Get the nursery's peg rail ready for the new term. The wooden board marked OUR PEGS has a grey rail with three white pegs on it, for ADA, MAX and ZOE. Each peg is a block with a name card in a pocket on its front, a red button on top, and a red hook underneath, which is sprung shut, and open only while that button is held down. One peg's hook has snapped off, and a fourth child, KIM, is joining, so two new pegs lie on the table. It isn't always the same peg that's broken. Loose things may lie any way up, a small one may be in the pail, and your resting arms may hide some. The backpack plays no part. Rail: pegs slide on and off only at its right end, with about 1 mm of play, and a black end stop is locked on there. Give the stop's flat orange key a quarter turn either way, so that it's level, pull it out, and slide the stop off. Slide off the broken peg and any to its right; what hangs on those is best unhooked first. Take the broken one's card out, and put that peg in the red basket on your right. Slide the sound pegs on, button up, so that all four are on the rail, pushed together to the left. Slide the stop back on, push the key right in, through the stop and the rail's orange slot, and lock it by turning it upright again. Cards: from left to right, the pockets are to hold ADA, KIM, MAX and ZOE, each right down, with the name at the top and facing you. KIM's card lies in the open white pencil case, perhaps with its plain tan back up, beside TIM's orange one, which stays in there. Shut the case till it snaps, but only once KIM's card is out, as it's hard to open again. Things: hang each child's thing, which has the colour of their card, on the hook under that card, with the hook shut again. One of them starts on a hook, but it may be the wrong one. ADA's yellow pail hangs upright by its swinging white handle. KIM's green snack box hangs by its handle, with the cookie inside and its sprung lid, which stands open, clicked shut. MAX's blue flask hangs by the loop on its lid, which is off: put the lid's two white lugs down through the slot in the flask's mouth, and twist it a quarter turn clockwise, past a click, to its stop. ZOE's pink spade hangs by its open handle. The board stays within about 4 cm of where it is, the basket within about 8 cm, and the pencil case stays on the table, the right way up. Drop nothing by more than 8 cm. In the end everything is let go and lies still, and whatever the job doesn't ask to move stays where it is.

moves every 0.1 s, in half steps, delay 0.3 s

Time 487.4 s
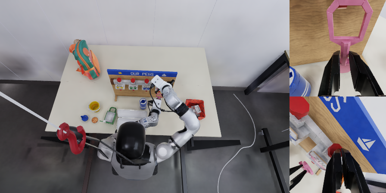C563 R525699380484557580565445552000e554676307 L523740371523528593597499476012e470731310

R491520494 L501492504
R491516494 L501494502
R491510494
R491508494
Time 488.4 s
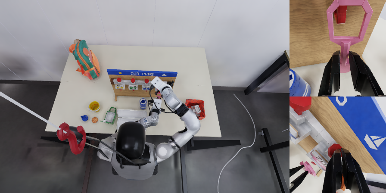C563 R524702380484557581566445552000e555678307 L524739371523527593597499476012e471731310

R499506498
R500506498
R499506498
R500504498 L499500506
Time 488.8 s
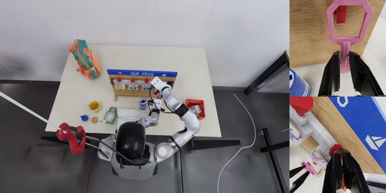C563 R524702380483557581566446552000e555678307 L524739371523527593597499476012e471731310

R500504498 L499500512
R500506498 L500502515
R500504498 L498502516
R500504498 L500502515
R500506498 L500502515
R500506498 L498504516
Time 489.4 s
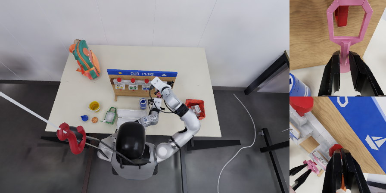C563 R524702380483557581566446552000e555678307 L524738373523527593597499476012e471730311

R500504498 L498502516
R500504498 L500500515
R500504498 L500502515
R500504498 L500502516
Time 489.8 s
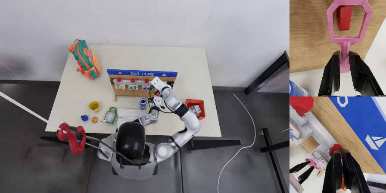C563 R524702380483557581566446552000e555678307 L524738376523527593597499476012e472729312

R500504498 L498502516
R500504498 L498502510
R500504498 L499502504
R500504498
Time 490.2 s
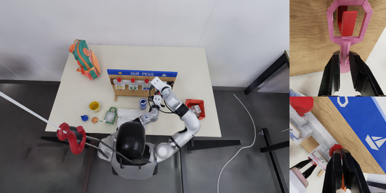C563 R524702380483557581566446552000e555678307 L524738379523527593597499476012e473727313

R500504498
R500504498
R500504498
R500504498
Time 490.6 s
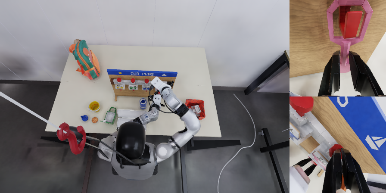C563 R524702380483557581566446552000e555678307 L524739379523527593597499476012e473727313

R500504498
R500488498
R500470498
R502454499
R507440504504504499500
R516424487507504498500
R520410468507504498500
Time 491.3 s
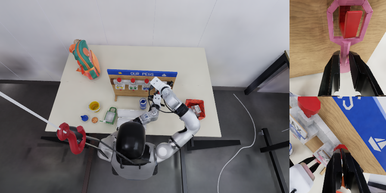C563 R522701378481560578565448556000e554676306 L524738379523527594597499476012e473726313

R522426477509504498500
R518460492507506498500
R515482506506506500500
R512480509508506500500
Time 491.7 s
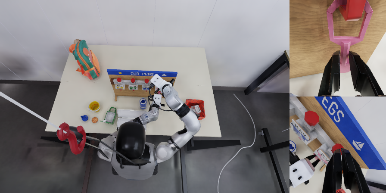C563 R523688373480560577564448557000e553671304 L524738379523527594597499476012e473726313

R510478509510504501500
R508478508511504499500
R506482508509502498500
R503488505
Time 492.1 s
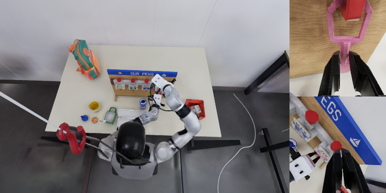C563 R524689373481561577565449556000e553670303 L524738379523527594597499476012e473726313

R501494502
hold
hold
hold
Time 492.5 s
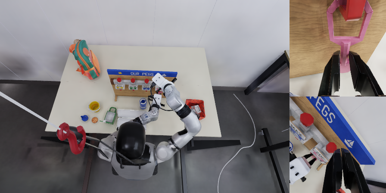C563 R524686374482558579565446554000e553670303 L524738379523527594597499476012e473726313

hold
L500500500500500500516
L500500500500500500516
L500500500500500500513
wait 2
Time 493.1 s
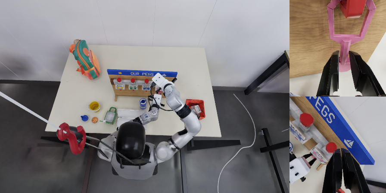C563 R524686374483558579565446554000e553670303 L524739379523528593597500476025e473726313

hold
hold
R523498481499496506540 L496488483
R547496462497492512540 L490478465
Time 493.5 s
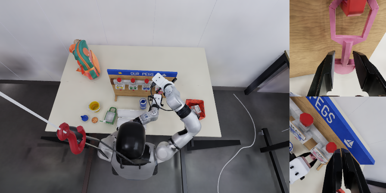C563 R525686374483558579565446554000e554670302 L524739379523528593597500476027e472727313

R556496448497486512540 L489470452
R528500464499486506540 L497472464
R528510462496484509530 L475474469500500500500
R532520455494478515515 L452476469500496500500
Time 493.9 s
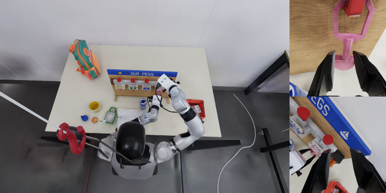C563 R533685369477557579568451555043e558672297 L522736375523527593597499477027e470729312

R544524449495478519500 L443470465500496500500
R519540459493476519500 L437470472502494499500
R495552470493474519500 L427474479500492498500
R484560473495472521500 L420476484500492498500
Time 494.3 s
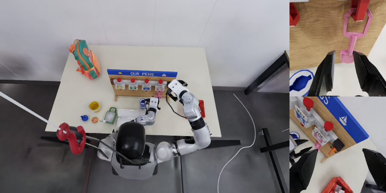C563 R541687361466556575567459561072e564677287 L515733369521527594598500478027e465733311

R482540481496480517500 L447482489
R472544487498480518500 L447484491500494498500e479516484
R468556490495480521500 L436486492500492498500e476518480
R466572487494478525500 L415486493502490500500
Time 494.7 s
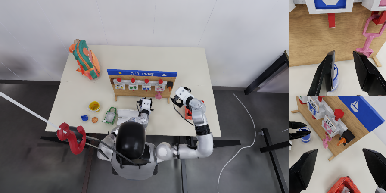C563 R543695357452554569563467570072e567681280 L503729366516526595599501483027e457736310

R473544491497484520500 L438484499502492500500
R471544493499484520500 L443490496500494500500
R468554494497484522500 L433494497500492500500
R464572495495482528500 L414494497500490500500e463512476
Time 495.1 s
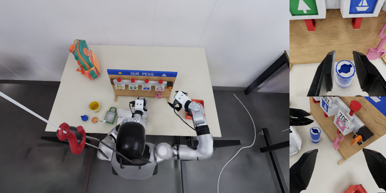C563 R539705355441551562559475577072e567682280 L493727365512526596599501487027e453738307

R474542497499488520500 L443494498500492498500e482510481
R472538505499492518500 L442492500500492498500
R464544512499492518500 L434496502500492500500
R453562515497490520500 L418496500500492500500
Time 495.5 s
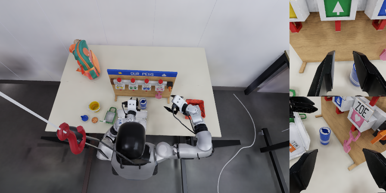C563 R533717354428546553552484584072e567684284 L480726364507525596600500492027e446739304

R472536513500496515500 L442496500
R471534515500498515500 L442494500500494498500
R465542518498498514500 L432498499500492500500
R453558521498496518500 L416498499500488500500
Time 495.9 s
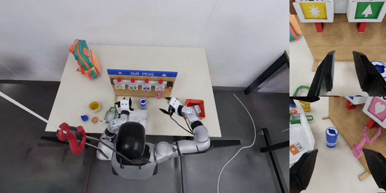C563 R526727355421541546546489588072e567688292 L469725365503525597600500497027e440740301

R471534517499500512500 L438496499500492500500
R472532520501500513500 L440494501500492498500
R467540523499500512500 L429498505500492498500
R454554527498498514500 L412500505500488498500
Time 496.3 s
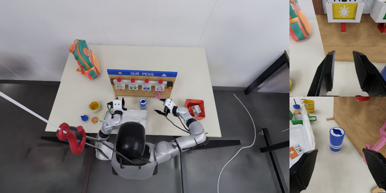C563 R518736357417536542542493590072e564694300 L458724364498524597600501501027e433739297

R471530526501502511500 L434498506502490499500
R474526529501504511500 L434498508502490499500
R466534529499502512500 L425502512502490500500
R451544529498498514500 L410502512502486500500
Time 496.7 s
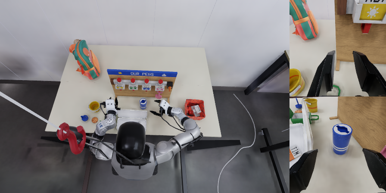C563 R511745359413533538539496592072e560702307 L447725365496525597600500505027e427737293

R476526529502502509500 L428500508502488500500
R493508521502504507500 L436498509502488500500
R507496514501506504500 L442500508501490502500
R504494507499506504500 L444502509501490502500
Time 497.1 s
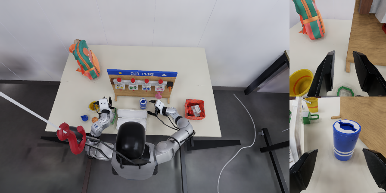C563 R503753363411529535536499593072e554710311 L437726366492524597600499508027e423735288

R501494504499504504500 L451502506501492502500
R501494504499504504500 L455500505501492502500
R503494505 L460500504501492502500
R501496504 L464500503501492502500
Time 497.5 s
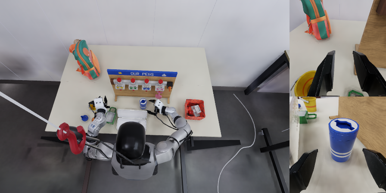C563 R504753364411528536537498593072e552712312 L431726368490524597599499511027e421734287

R501496502 L467500502501492502500
L467498502500494502500
L467498502500494502500
L473498501500494502500
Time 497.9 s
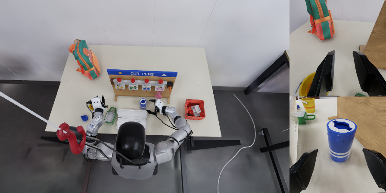C563 R504752364411528537538498592072e553712312 L427727369488524596599499513027e420734286

L480498499
L482496498
L484496498
L484496498
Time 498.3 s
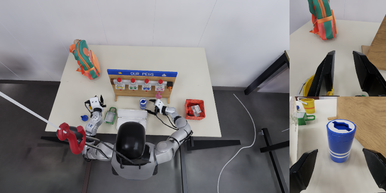C563 R504752364411527538539498592072e553712312 L425727369487524596599498514027e420733285

L484496498
L486498497
L492500498
L496498499
hold
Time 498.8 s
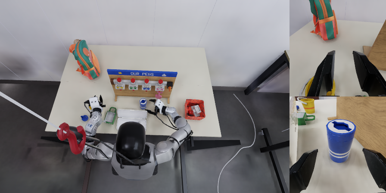C563 R504752364412527538539498592072e553712312 L423727369486524596599499515027e420733285

hold
hold
hold
R483504508500500502500
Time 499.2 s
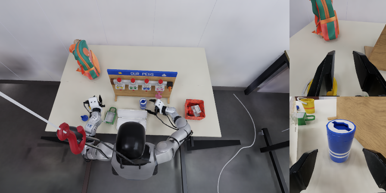C563 R504752364412527538539498592072e552712312 L423727369485523596599499516027e419733285

R472508513499502504500
R466512514
R480510515501504502500
R483512510
R485510509
R485506509
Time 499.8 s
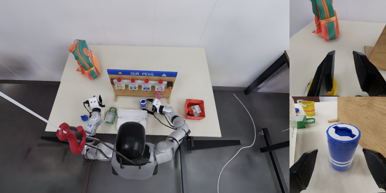C563 R499753366411525538539499592072e549714313 L423727369485524596599500516027e419733285

R485506509
R486508507
R484506506
R490504506
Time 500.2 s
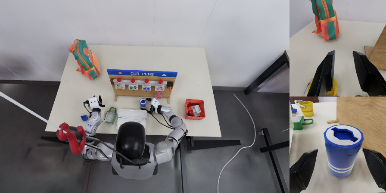C563 R496754368411524538539499592072e547716314 L423727369485524596599500516027e419733285

R495504503
R497502503500500500460
R496502501500500500460
R496502499498500500460
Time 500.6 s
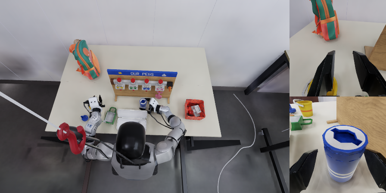C563 R495754369411524539540499592072e546717315 L423727369485524596599500516027e419733285

R499502498498500500460
R499502498498498500460
R500502498500498498460
hold
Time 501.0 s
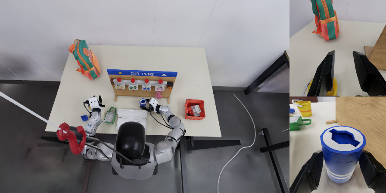C563 R495754369411524539540499591049e545717315 L423727369485524596599500516027e419733285

hold
hold
hold
hold
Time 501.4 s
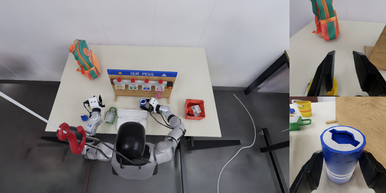C563 R495754369411524539540499592049e546715315 L423727369485523596599500516027e420734284

R499472498 L494486482510490502500
R499442498 L488472464517480504500
R499438498 L488470464519478505500
R491468494 L485464461523474506500
R495492497 L482466456523468506500
L484468449524464504500
R501494502 L486466451524462502500
